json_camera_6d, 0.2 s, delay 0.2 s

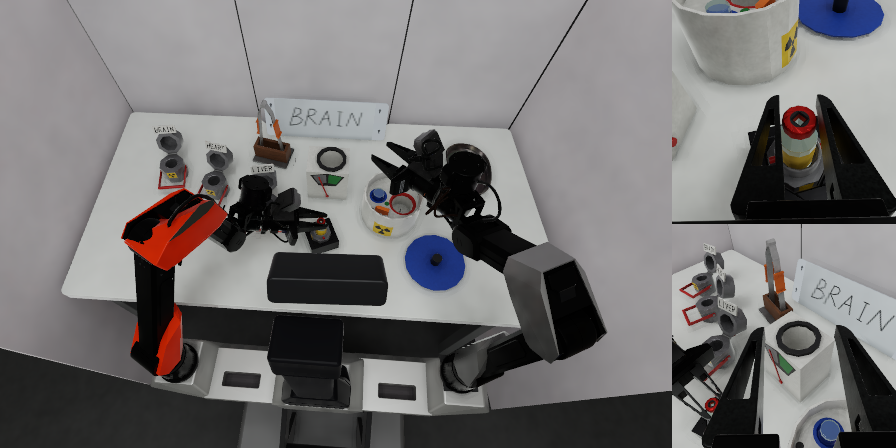R 102 -140 767, -70 -58 42, 71 -59 38, 42. L -39 -6 909, 96 4 29, 10 88 -47, 22. Camera 899, 2 -47 -88
{"right": {"position": [0.102, -0.140, 0.767], "rotation": [-0.030, -0.562, -0.827, 0.710, -0.594, 0.378], "gripper": 0.042}, "left": {"position": [-0.039, -0.006, 0.909], "rotation": [0.277, -0.476, -0.835, 0.103, 0.878, -0.467], "gripper": 0.022}}

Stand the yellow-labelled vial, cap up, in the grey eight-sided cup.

{"right": {"position": [0.102, -0.140, 0.767], "rotation": [-0.030, -0.562, -0.827, 0.710, -0.594, 0.378], "gripper": 0.042}, "left": {"position": [-0.040, 0.001, 0.922], "rotation": [0.280, -0.478, -0.832, 0.105, 0.877, -0.469], "gripper": 0.000}}
